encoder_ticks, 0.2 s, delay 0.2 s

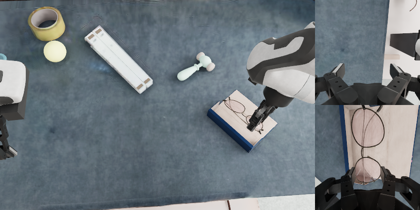R joints -21 13 6 -139 14 137 -109, 419 -333 61, -19 24 -95, 57 -76 -31, 46. L joints 1 -40 1 -153 -1 113 46, 337 255 307, 1 -2 -100, -100 -1 -1, 85. Camera 62 -5 865, 48 -5 -88, -10 -99 0
1810,2200,2113,466,2207,3606,811,46,2056,1598,2058,310,2041,3339,2572,85

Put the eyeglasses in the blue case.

1810,2225,2117,461,2214,3641,798,6,2056,1598,2058,310,2041,3339,2572,85
